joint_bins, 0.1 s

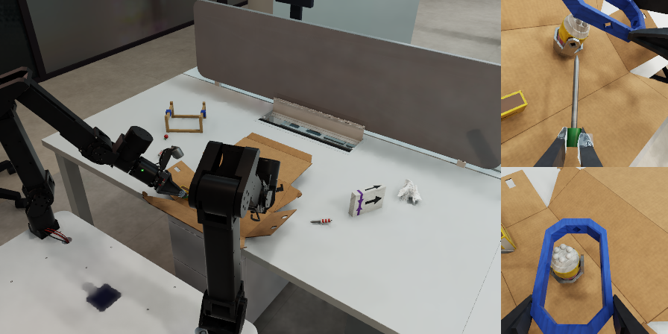R joints 19 88 37 14 -28 -20, 341 -97 89, 50 67 -54, 80 -60 -1, 60. L joints -37 83 29 16 16 -22, 261 47 75, 43 -68 -59, -50 -73 47, 11. Camera -411 -663 833, 67 48 -57, 58 -81 0

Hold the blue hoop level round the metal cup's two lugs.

130 130 130 127 128 128 144 128 128 128 128 128 128 0
